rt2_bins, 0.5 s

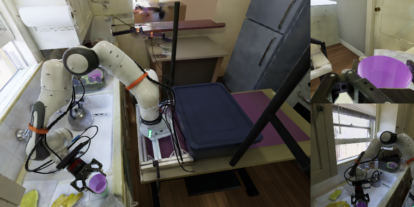R 269 329 116, -78 59 -18, 60 80 0, 77. Camera 49 618 865, -10 -72 -69, -99 14 0

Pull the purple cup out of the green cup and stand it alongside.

0 128 128 159 128 127 129 148
